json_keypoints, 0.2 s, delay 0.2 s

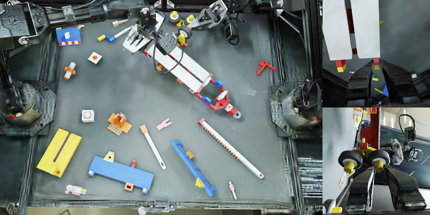R 265 -95 120, -63 78 7, -17 -23 96, 14. L 171 70 133, -1 3 -100, -81 58 2, 10. Camera -362 5 993, 35 0 -93, 1 -100 0
{"right": {"points": [340.4, -188.1, 111.4, 268.0, -91.1, 103.7, 262.2, -99.0, 136.7]}, "left": {"points": [171.7, 66.5, 253.4, 158.4, 78.8, 133.8, 182.9, 61.3, 133.1]}}

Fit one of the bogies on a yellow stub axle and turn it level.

{"right": {"points": [338.9, -186.6, 105.6, 265.0, -91.6, 105.3, 261.8, -96.1, 124.5]}, "left": {"points": [171.7, 66.5, 253.4, 162.6, 76.0, 133.7, 178.9, 64.4, 133.2]}}
